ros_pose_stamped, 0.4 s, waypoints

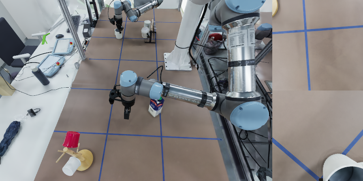R 627 -387 90, -1 1 -100, 62 -78 -1, 6. L 446 732 252, 4 3 -100, -7 -100 -4, 88. Camera 384 1125 1028, 2 -58 -81, -100 -4 0
right_pose: {position: {x: 0.6265, y: -0.3869, z: 0.0901}, orientation: {x: -0.944, y: -0.329, z: 0.002, w: 0.004}}
right_gripper: {position: 0.0059}
left_pose: {position: {x: 0.4463, y: 0.7316, z: 0.2518}, orientation: {x: -0.999, y: 0.036, z: -0.021, w: 0.017}}
left_gripper: {position: 0.0876}

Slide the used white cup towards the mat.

right_pose: {position: {x: 0.6221, y: -0.3767, z: 0.1017}, orientation: {x: -0.959, y: -0.284, z: 0.004, w: 0.006}}
right_gripper: {position: 0.0005}
